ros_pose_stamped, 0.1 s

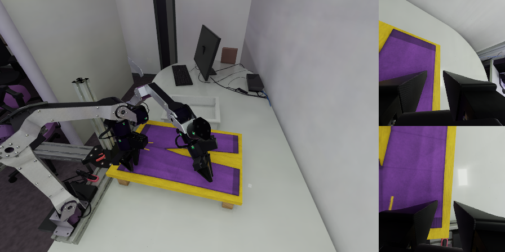R 176 -125 149, 13 -22 -97, -6 -97 22, 35. L 464 -136 154, 50 -44 -75, -8 -88 46, 35. Camera 436 -492 679, -10 76 -64, 99 13 0
right_pose: {position: {x: 0.1760, y: -0.1248, z: 0.1485}, orientation: {x: 0.991, y: -0.021, z: 0.068, w: 0.111}}
right_gripper: {position: 0.0354}
left_pose: {position: {x: 0.4645, y: -0.1358, z: 0.1541}, orientation: {x: 0.934, y: 0.026, z: 0.263, w: 0.240}}
left_gripper: {position: 0.0354}

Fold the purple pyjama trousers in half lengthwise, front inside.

right_pose: {position: {x: 0.1776, y: -0.1187, z: 0.1411}, orientation: {x: 0.991, y: -0.032, z: 0.066, w: 0.111}}
right_gripper: {position: 0.0357}
left_pose: {position: {x: 0.4690, y: -0.1400, z: 0.1455}, orientation: {x: 0.932, y: 0.031, z: 0.266, w: 0.246}}
left_gripper: {position: 0.0355}
